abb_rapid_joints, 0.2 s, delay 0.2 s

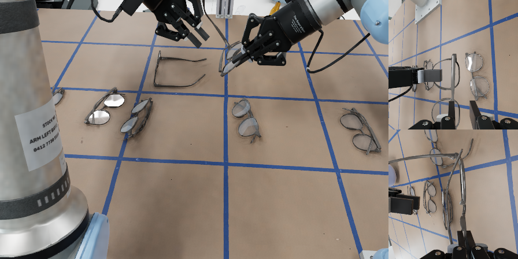R joints 93 -82 120 -133 -43 15, 464 -14 178, 1 73 -68, -17 -67 -72, 4. L joints -87 -109 -96 -91 45 -158, 513 72 196, -29 -72 -63, -1 65 -76, 20. Camera -134 47 572, 69 4 -72, 6 -100 1
T_ROB_R: MoveAbsJ [93.4,-81.7,120.0,-133.3,-43.1,15.4], vmax, fine, tool0;
T_ROB_R: g_MoveTo 4.0;
T_ROB_L: MoveAbsJ [-87.4,-108.9,-96.5,-91.4,45.2,-158.4], vmax, fine, tool0;
T_ROB_L: g_MoveTo 19.8;

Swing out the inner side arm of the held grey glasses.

T_ROB_R: MoveAbsJ [93.2,-81.8,120.3,-133.5,-43.1,25.4], vmax, fine, tool0;
T_ROB_R: g_MoveTo 0.3;
T_ROB_L: MoveAbsJ [-90.8,-111.6,-96.1,-89.2,43.6,-160.5], vmax, fine, tool0;
T_ROB_L: g_MoveTo 19.7;
